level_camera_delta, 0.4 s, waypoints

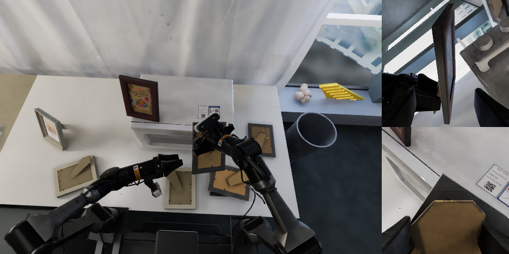R 57 656 285, -43 73 53, 79 3 61, 67. L -38 702 202, 95 6 32, -24 80 55, 58. Camera 992, 2 90 43, 100 -2 0

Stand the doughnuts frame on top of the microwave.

R498490498502500502460 L502501499499501499501
